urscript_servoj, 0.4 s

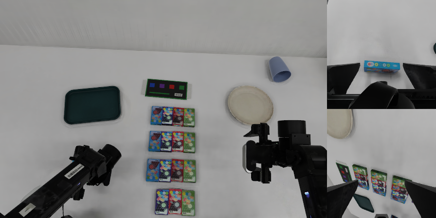R joints 2 69 73 -70 -18 -89, 266 -249 171, 35 32 -88, -93 0 -37, 88. L joints -27 76 47 -71 -44 58, 200 334 69, 18 68 -71, 98 -7 17, 87. Camera 18 18 883, 48 1 -88, 4 -100 1
servoj([0.0265, 1.2010, 1.2786, -1.2200, -0.3075, -1.5507]) # right
rq_move(2) # right
servoj([-0.4787, 1.3241, 0.8133, -1.2449, -0.7713, 1.0079]) # left
rq_move(4) # left

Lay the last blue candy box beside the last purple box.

rq_move(0) # right
servoj([-0.4806, 1.3202, 0.8042, -1.2540, -0.7850, 1.0116]) # left
rq_move(0) # left
